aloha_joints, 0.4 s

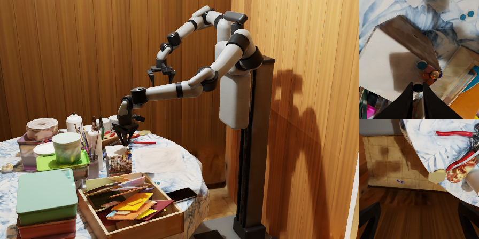R joints -87 94 -89 -136 4 32 -68, 284 -266 314, 0 0 -100, 100 1 0, 89. L joints -53 18 -37 -53 -47 -40 -78, 572 162 186, 4 1 -100, -59 81 -1, 12. Camera 876 1781 889, -30 -89 -34, -95 32 0
[-0.927, 0.313, -0.640, -0.920, -0.825, -0.699, -1.368, 0.13, -1.522, 1.632, -1.549, -2.366, 0.066, 0.556, -1.187, 0.99]

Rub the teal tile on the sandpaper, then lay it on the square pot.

[-0.922, 0.262, -0.583, -0.850, -0.893, -0.742, -1.343, 0.00, -1.522, 1.632, -1.549, -2.366, 0.066, 0.556, -1.187, 0.99]
